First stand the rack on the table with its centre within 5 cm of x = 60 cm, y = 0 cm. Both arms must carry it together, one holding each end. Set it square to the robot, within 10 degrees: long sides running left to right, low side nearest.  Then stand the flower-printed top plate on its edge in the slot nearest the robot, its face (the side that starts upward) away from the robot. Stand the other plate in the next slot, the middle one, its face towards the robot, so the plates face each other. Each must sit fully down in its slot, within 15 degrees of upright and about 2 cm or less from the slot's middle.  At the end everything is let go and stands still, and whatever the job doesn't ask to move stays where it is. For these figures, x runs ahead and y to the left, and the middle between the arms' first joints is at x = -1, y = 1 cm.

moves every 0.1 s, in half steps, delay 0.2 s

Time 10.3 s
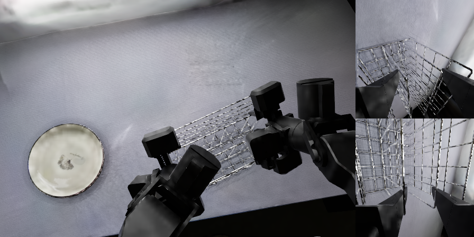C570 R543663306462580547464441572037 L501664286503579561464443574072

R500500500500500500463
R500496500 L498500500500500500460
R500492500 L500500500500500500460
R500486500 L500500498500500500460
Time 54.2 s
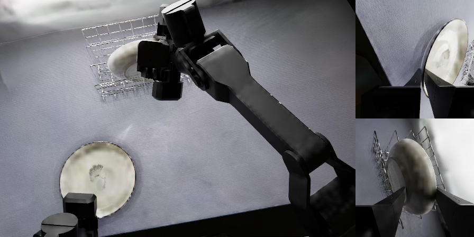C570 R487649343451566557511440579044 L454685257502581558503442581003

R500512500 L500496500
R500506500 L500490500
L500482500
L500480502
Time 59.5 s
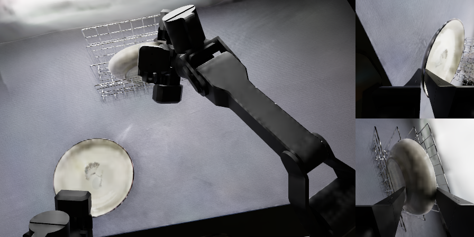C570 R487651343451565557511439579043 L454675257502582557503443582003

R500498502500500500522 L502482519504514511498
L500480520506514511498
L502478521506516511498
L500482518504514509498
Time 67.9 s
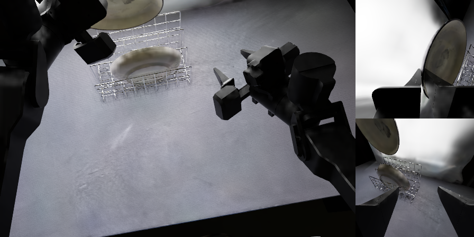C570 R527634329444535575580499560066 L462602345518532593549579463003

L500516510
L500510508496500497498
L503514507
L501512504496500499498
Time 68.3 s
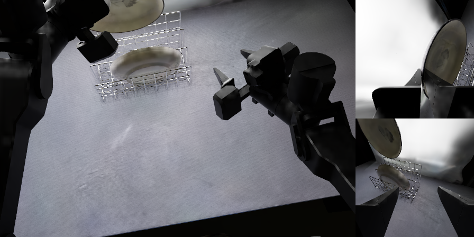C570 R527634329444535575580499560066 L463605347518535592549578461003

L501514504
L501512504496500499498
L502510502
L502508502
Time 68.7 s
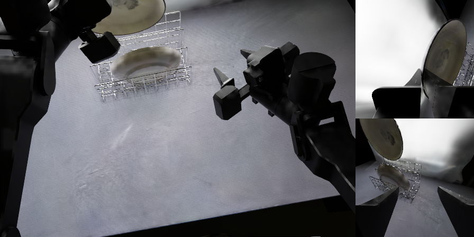C570 R527634329444535575580499560066 L463607348519536591549577459003

L502506502
L502508502498500500498
L502510502
L502510502496500499498
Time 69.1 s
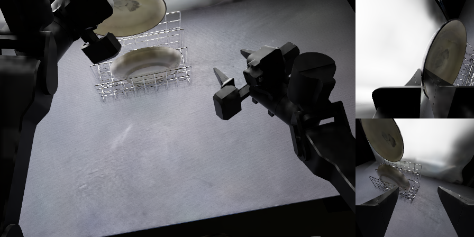C570 R527634329444535575580499560066 L463609348519537591550576458003

L502510502
L499508504
L502508502498500498498
L504508503
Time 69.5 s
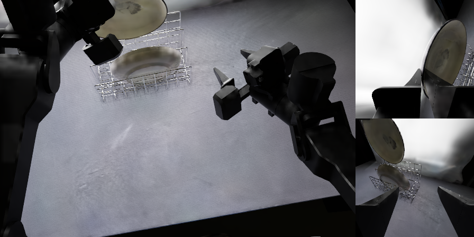C570 R527634329444535575580499560066 L464611349519539590550575457003

L502510502496500499498
L502508502
L500504502
hold
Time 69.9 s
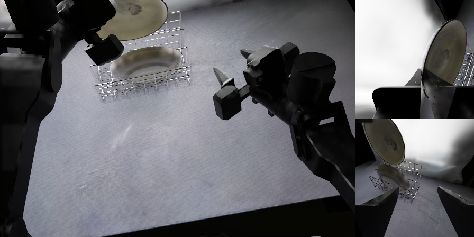C570 R527634329444535575580499560066 L464613349519541589550574456003

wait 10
L500504500500498500498
L498510500498498502498
L500520502496496501498
L500522500493494503498
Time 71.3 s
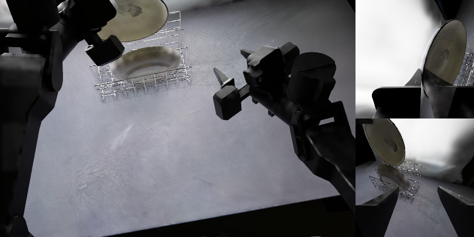C570 R527634329444535575580499560066 L464614349518541589550574456003

L498530502493494503498
L498530502493494503498
L498530500493494503498
L500530500494496501498
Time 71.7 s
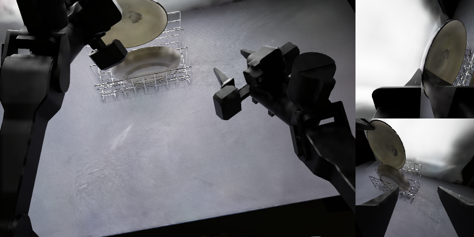C570 R527634329444535575580499560066 L464619350515545588550573454003

L500520500
L502520500496500499498
L500526500
L498522498
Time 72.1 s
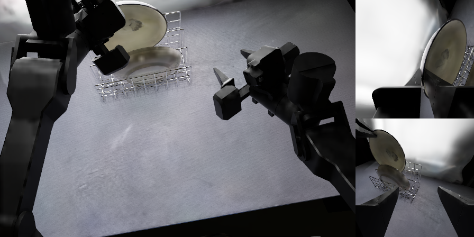C570 R527634329444535575580499560066 L464623349513548587551572453003

L500522498496500499498
L500522500
L502516500
L500520500
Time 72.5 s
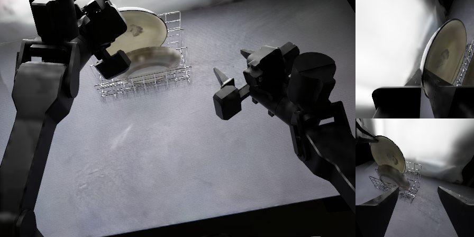C570 R527634329444535575580499560066 L464628349513550586551571451003

L500522502
L500528502498500498498
L498530502
L500532502
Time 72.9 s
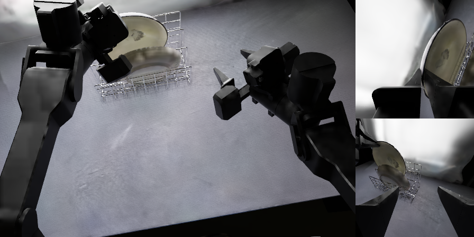C570 R527634329444535575580499560066 L464633349513550586551571451003

L500532502
L500520500
L500520500
L500520500
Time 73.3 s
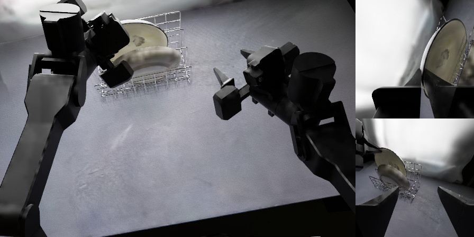C570 R527634329444535575580499560066 L464638349513551585552570451003

L500520500
L500516500
L500512500
L500512500
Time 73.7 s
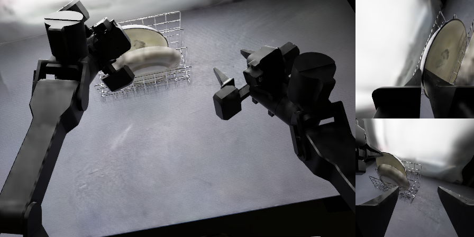C570 R527634329444535575580499560066 L464642349513550585552570451003

L500514500
L500514500
L500512502
L500510502
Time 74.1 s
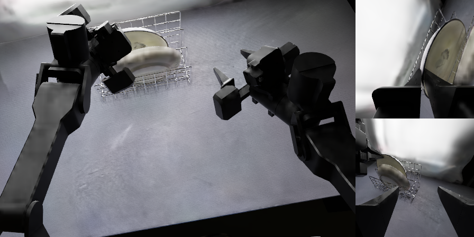C570 R527634329444535575580499560066 L464644349513550585552570451003

L500508500
L500510500
L500512500
L500512500
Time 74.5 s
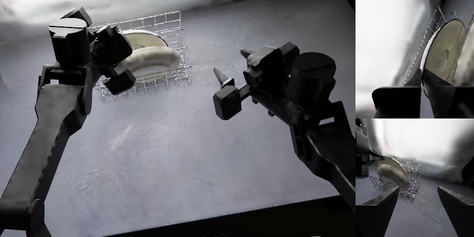C570 R527634329444535575580499560066 L464646349513550585552570451003

L500510500
L500506500
L500508500
L500508500
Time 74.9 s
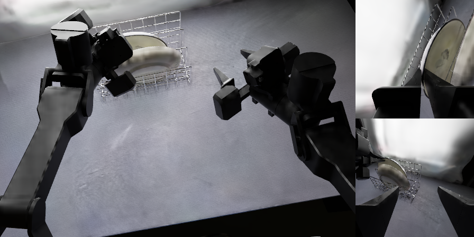C570 R527634329444535575580499560066 L464648349513550585552570451003

L500510500
L500510500
L500508500
L500508498
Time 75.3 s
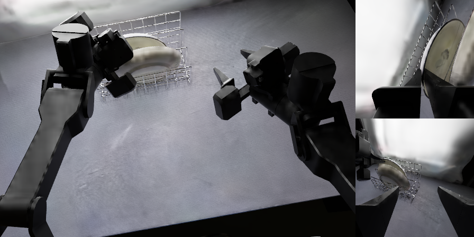C570 R527634329444535575580499560066 L464649349513550586552570451003

L500504500
L500504500
L500504500
L500504498
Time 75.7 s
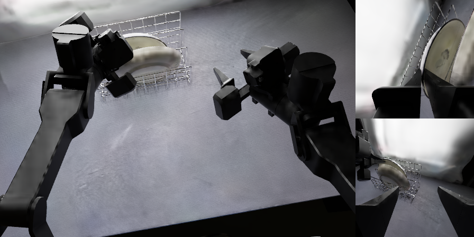C570 R527634329444535575580499560066 L464649349513550586552570451003

hold
L500504500
L500502500
hold
L498502502498500502514
L498502502498500502510
L498502502498500500509
L500500502500500500495
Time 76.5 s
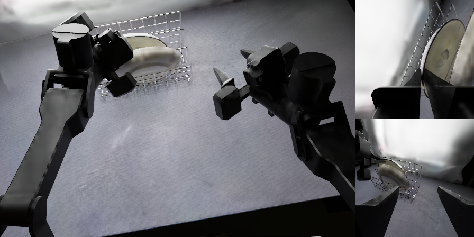C570 R527634329444535575580499560066 L464649350513550585552570451017

L498500498
L497498493
L497492485
L494488478
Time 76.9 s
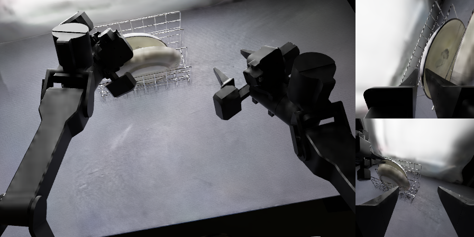C570 R527634329444535575580499560066 L463649349513551585552570451012

L493486474
L495488474
L497494483
L497492483
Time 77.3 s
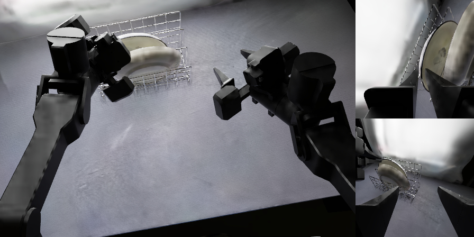C570 R527634329444535575580499560066 L463646345513550585552570451012

L494488478
L495490483
L495488483498500500509
L496486479498500500509
